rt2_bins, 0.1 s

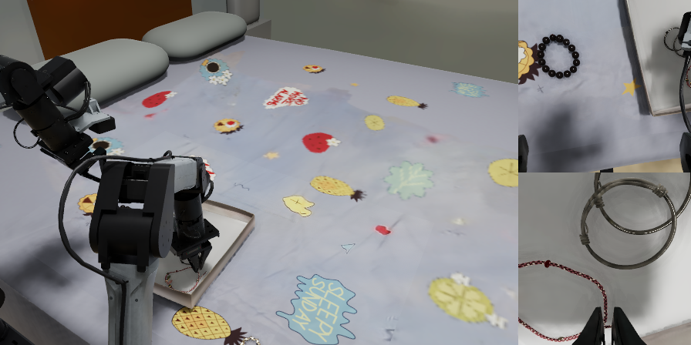R 337 -42 296, -5 -7 -100, 94 -35 -2, 9. L 288 180 504, 34 -6 -94, -12 -99 2, 98. Camera -119 -486 976, 70 43 -57, 52 -85 0

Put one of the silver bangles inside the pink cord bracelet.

0 126 124 135 127 130 130 232 130 120 121 128 132 125 19
